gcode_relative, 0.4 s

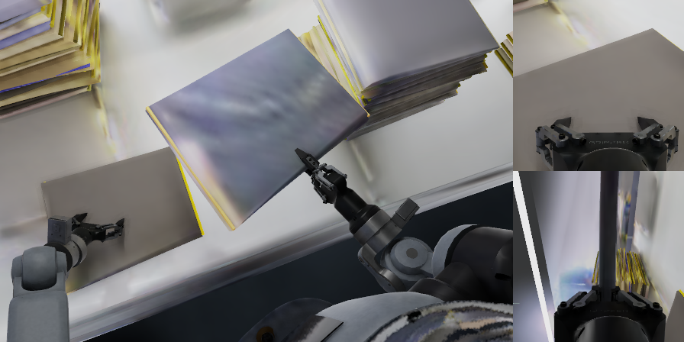R 339 -249 337, 100 0 -1, -1 1 -100, 13. L 631 148 17, 44 -48 -76, -75 -67 -1, 102. Camera 115 49 1068, 31 -26 -91, -64 -77 0

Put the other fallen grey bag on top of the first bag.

T1 G91 G1 X16.8 Y-111.9 Z16.5 A0.4 B-0.1 C-5.0 S0.0
T2 G91 G1 X-53.8 Y-72.4 Z-0.2 A0.1 B0.1 C2.6 S101.8
